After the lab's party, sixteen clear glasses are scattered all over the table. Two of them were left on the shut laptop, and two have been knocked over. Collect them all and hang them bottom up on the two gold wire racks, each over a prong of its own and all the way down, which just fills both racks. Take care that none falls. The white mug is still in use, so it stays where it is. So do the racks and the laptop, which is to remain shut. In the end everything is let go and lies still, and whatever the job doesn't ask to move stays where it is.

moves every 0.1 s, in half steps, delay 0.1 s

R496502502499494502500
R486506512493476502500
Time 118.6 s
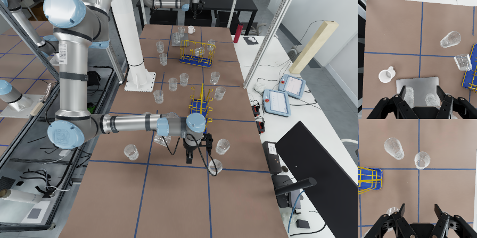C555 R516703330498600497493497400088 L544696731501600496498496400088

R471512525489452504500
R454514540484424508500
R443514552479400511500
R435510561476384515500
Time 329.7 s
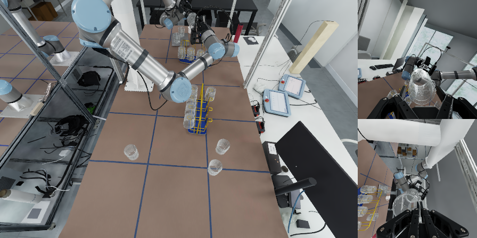C555 R527603509469490594502401490006 L524611522532517407420452464088

R495502504 L498498496500502500460
R496502502 L498498499500500500460
R496502502500498500540 L500498500500500500460
R499502502500498500540 L500498503500500500460
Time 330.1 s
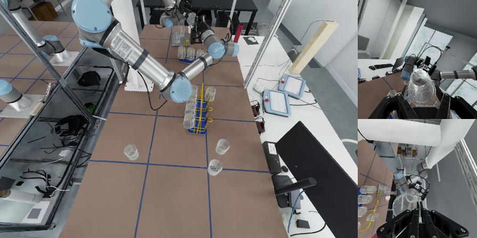C555 R527603510469490594502401490006 L523611521531517407420452465076

R503494492500500500540 L498490509500500500470
R504488485500500500540 L495480516500500500470
R510480477500500500540 L493470522500500500470
R512474471500500500540 L491466528
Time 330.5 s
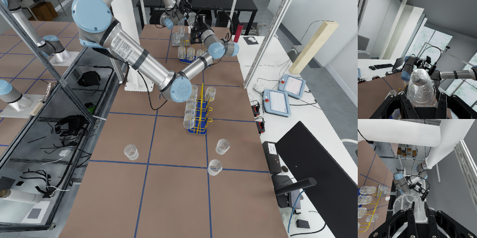C555 R527603510468490594502401490040 L523610522531517406420452465071

R512470469500500500540 L491464531
R514470468500500500540 L490464533
R512476471500502500533 L492470527
R510482480500502500519 L494478521
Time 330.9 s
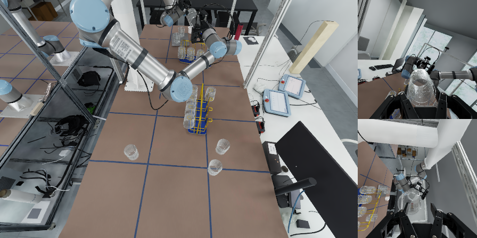C555 R528600506468490594502401490076 L522606525531517406420452465071

R508488486500502500505 L496488515
R504492491 L498494509
R503496492 L498498506
R504498495 L499500504
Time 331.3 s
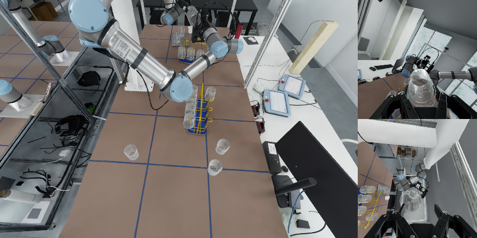C555 R528598505468490594502401490088 L522603526531517406420452465071

R504498495
R502500497
hold
hold
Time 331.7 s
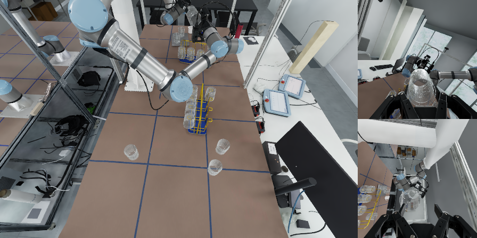C555 R529598504468490594502401490088 L522603527531517407420452465071

hold
L507506500502498501490
L522524504508494506490
L546552512516488512490
L576588526527480523490
L606624546537472534490
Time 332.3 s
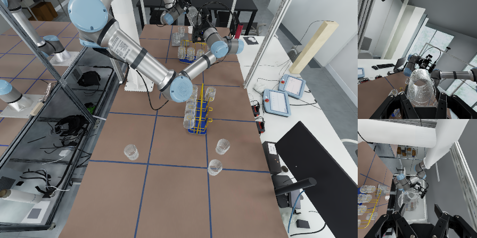C555 R529598504468490594502401490088 L524606528533520408422451461071

L631658573547462544490
L652684604554452554490
L622648591543460546490
L627660620545452552490
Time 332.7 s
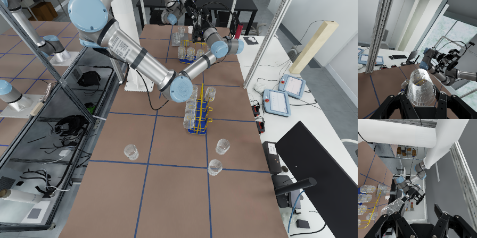C555 R529598504468490594502401490088 L538623535540542419437448442071

L628670651548444559490
L601636628536452548490
L606650664540442556490
L600654698543432563490
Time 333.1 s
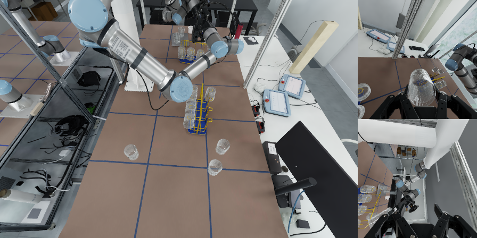C555 R529598504468490594502401490088 L553642550544564437462450422071

L577622665534444551490
L573626697533432558490
L559624722533422563490
L544596680527436551490
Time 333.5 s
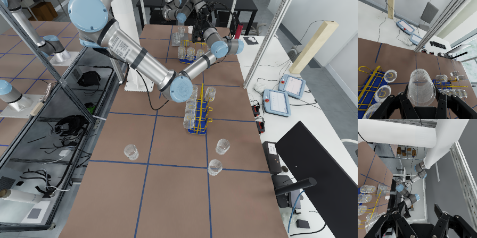C555 R529598504468490594502401490088 L564658571540582460495458409071

L532596701526426555490
L517588712525422557490
L506582726525414559490
L493574726522410560490
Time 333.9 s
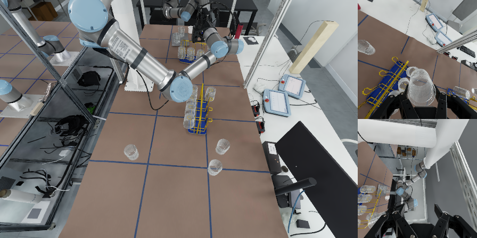C555 R529598504468490594502401490088 L568668592530593478526470408071

L482560711520412556490
L475546680516420548490
L473532643512434540490
L478522604508452529490
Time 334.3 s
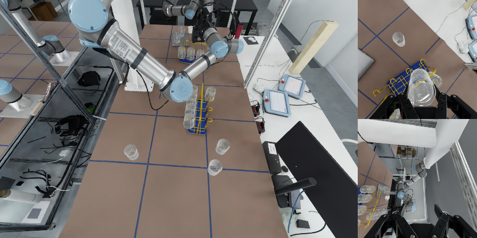C555 R529598504468490594502401490088 L567677619512599495563489423071

L484514566505468519490
L491508538504482511490
L495504519501490506490
L498502509
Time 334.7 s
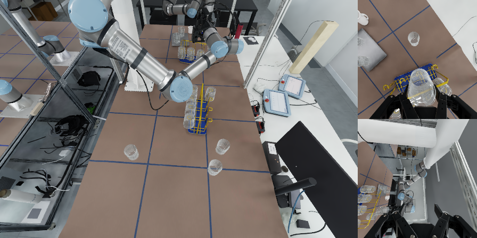C555 R529598504468490594502401490088 L565679631501600500577499437071

hold
hold
hold
hold
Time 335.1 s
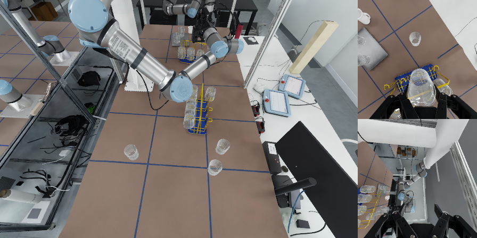C555 R529598504468490594502401490088 L565680632500600500579500438071

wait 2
R497506510499502504500 L500512497
R494510521498504506500 L500524497
R494516531497506510500 L498536496
R492522537496508512500 L498544496
R494520531496506512500 L498538496
R493520532496508512500 L498540496
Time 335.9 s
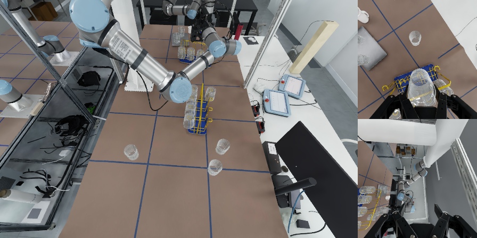C555 R528599507471490595505401491088 L565683632500600499579500438071

R492522534496508512500 L498542496
R491524538495508514500 L498546496
R491524541495510514500 L496548495
R492520534496508512500 L498540496
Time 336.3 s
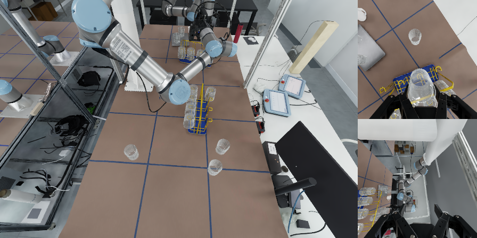C555 R527601511474490596510401492088 L565688632500600499579500438071

R492522534496508512500 L497540498
R493522535496508512500 L497542498
R492524537496508512500 L498544499
R491524541496508515500 L498548499
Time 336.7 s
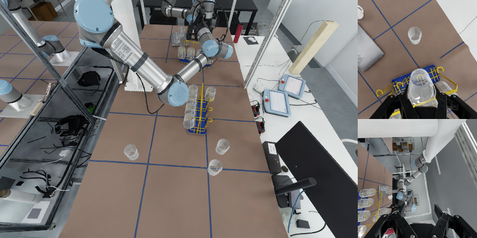C555 R526603516478491597514401494088 L564693631500600499579500438071

R491526541496510515500 L498550499
R490526543496510515500 L498550499
R490526543496510515500 L498552499
R492522537496508512500 L498544499
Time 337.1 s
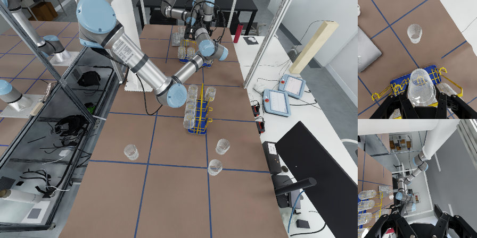C555 R525606521482491598520402494088 L564698631500600499579500438071

R492522537496508512500 L498544499
R492524537495508514500 L498544499
R491524538495508514500 L497546498
R491526541495508514500 L497548498
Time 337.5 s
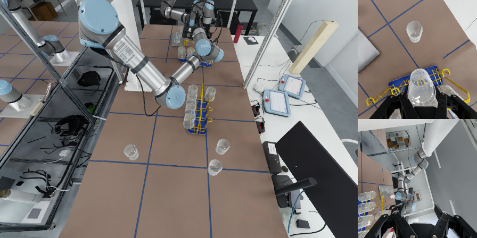C555 R524608525486492599524403495088 L564703631500600499579500438071

R490526543495510514500 L497550498
R490526543495510514500 L500550497
R490526543493510515500 L500552497
R492524537495508514500 L500544497
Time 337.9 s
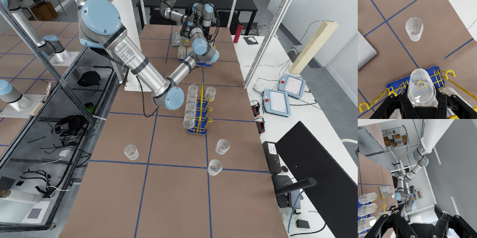C555 R523611530490493599529405496088 L564709631500600499579500438071

R492524537495508514500 L498534499
R492524537496508512500 L498524499
R494520528497506510500 L498516499
R492520530497508510500 L498510499
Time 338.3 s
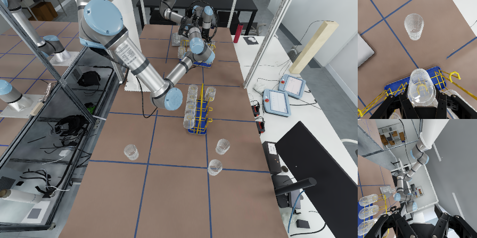C555 R522613535493494600534406497088 L564713631500600499579500438071

R493520532497508510500 L498506499
R493518525497506510500 L498504499
R494518528497506510500 L498504499502500501514
R494518528496506509500 L498504499502500501509
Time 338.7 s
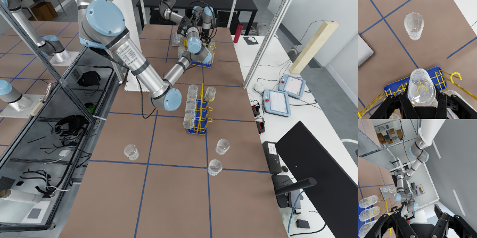C555 R521615538496495600538407497088 L564714631500600499579500438071

R495518526496506509500 L498504499500500500509
R495518526496506509500 L500494497500500500509
R493518525497506508500 L501486496500502500509
R495518524497506508500 L501478496
